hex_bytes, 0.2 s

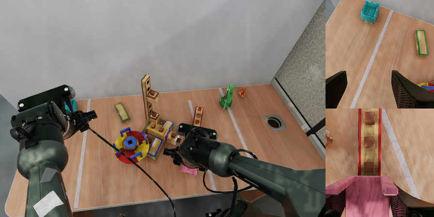R 90 596 230, 7 97 24, 97 -1 -25, 51. L -263 457 271, -25 85 46, 87 0 49, 58. Camera 657, 0 80 60, 100 0 0

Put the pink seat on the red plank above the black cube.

80D7F57E280A8107F9E62800800800800800800671
